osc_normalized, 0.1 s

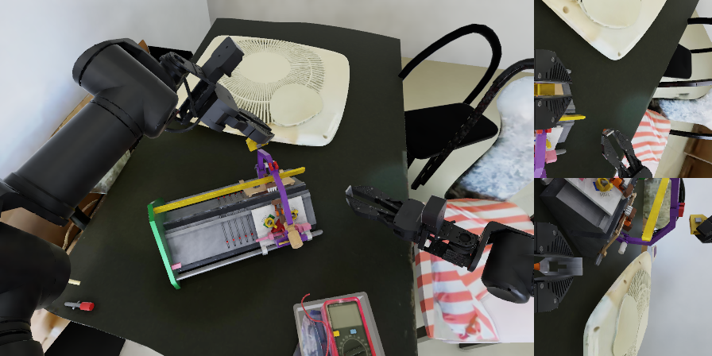R 519 -197 91, 72 64 -28, 69 -71 16, 22. L 607 20 257, 12 -66 -74, -97 -23 5, 14. Camera 142 78 750, 57 -8 -82, -13 -99 0

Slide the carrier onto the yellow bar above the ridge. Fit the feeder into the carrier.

[-0.022, 0.021, -0.009, 0.015, 0.005, -0.009, 1.00, -0.011, -0.039, -0.006, 0.001, -0.004, -0.007, 1.00]
